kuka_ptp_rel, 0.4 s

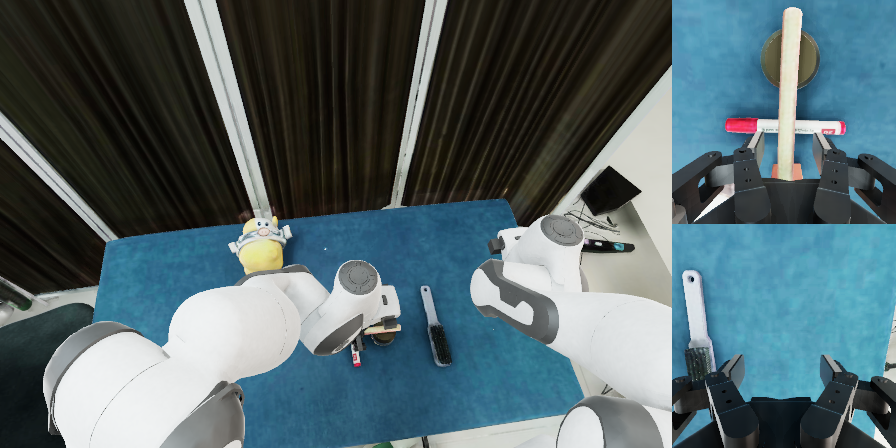R joints 29 -9 -52 -153 -13 146 -60, 389 -398 134, 0 0 -100, 6 -100 0, 68. L joints -8 13 -31 -144 14 154 -11, 351 -58 74, -1 -1 -100, -100 -9 1, 44. Camera 66 -2 1110, 49 -3 -87, -7 -100 -1

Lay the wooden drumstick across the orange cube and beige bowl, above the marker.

L: PTP_REL {A1 1.45, A2 -14.85, A3 -1.23, A4 -1.21, A5 -15.73, A6 -11.10, A7 13.52}
L: GRIP(43.7)
